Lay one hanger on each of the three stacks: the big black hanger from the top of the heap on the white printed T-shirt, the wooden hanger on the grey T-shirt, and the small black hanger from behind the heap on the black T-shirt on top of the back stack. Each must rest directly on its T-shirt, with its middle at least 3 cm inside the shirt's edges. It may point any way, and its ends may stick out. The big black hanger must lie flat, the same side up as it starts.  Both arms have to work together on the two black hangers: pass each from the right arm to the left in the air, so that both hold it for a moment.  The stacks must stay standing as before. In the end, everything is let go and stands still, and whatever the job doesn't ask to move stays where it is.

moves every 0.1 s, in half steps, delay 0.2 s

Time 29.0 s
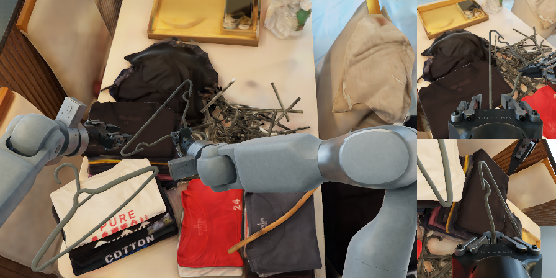C563 R471743378458566563486427567008e566634309 L443732373540579547580494441039e383643257

L516552525
L515554529
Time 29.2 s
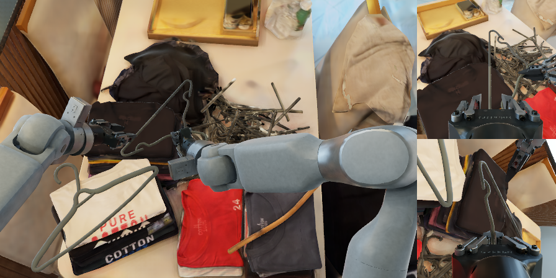C563 R471743378458566563486427567008e566634309 L447736375541579546580494440039e387643261

L513544521
L512526514e530498526
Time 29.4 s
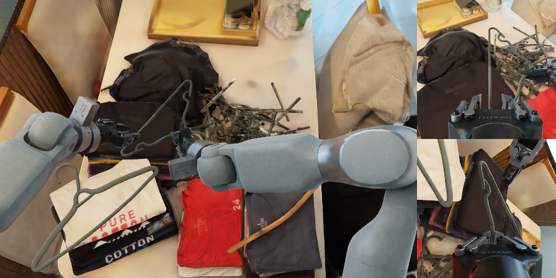C563 R471743378458566563486427567008e566634309 L448742378540579546580494441039e390644265

L506510511e527488517
L501510506
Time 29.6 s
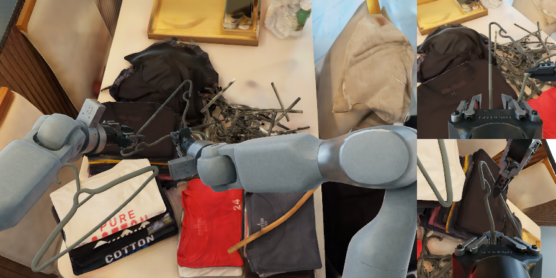C563 R471743378458566563486427567008e566634309 L450745380541579546580493441039e392645268

L495504503
hold
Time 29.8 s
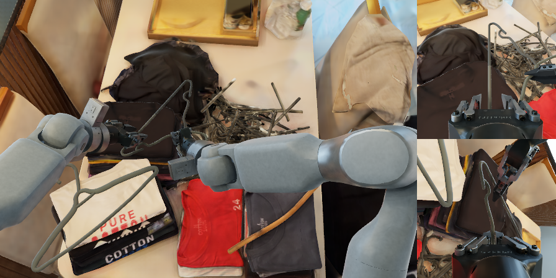C563 R471743378458566563486427567008e566634309 L450746381540579546580494441039e394644269

L498502500498500500460
L498502500498500500460
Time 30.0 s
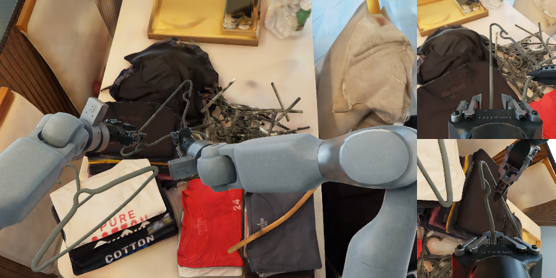C563 R471743378458566563486427567008e566634309 L450746381540579546580494441039e394644270

L498502498498500500473e511490504
L498502498498500500492e512490502
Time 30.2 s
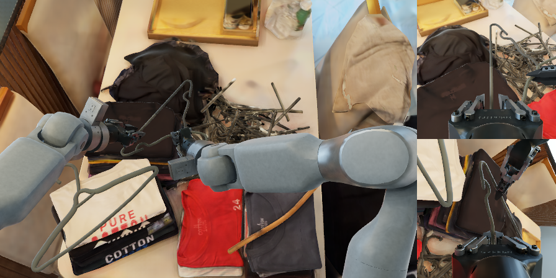C563 R471743378458566563486427567008e566634309 L450745381540579546580493441008e395644270

L496500499500500502494
L498500500500500502494
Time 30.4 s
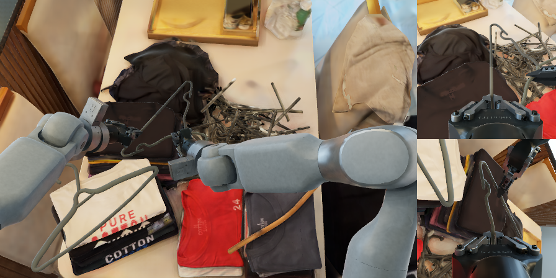C563 R471744377459566562486428568008e566634309 L450746381541579545580493441006e395643270

L498500500500500500494
hold
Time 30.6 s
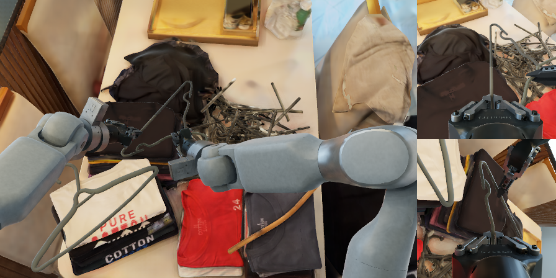C563 R471744377458566562486428568008e566634309 L450746381541579545580493441006e395643270

hold
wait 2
R500500500500502500522
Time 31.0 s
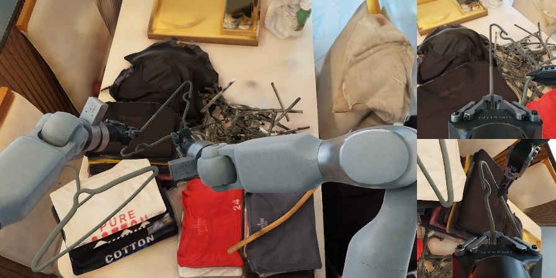C563 R471744377458566562486428568008e566634309 L450746381541579545580493441006e396643270

R500500500500502500522
R498500498500500500517
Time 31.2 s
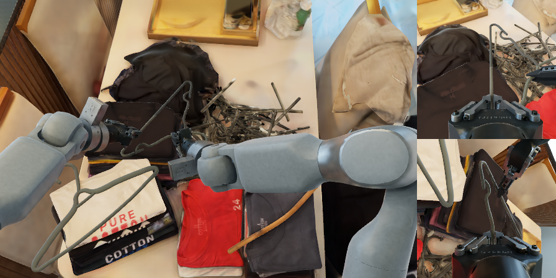C563 R471743378459566563487427567011e566634309 L450746381541579546580493441006e396643270

R498502498500500500505 L506498501
R504496491 L504498501
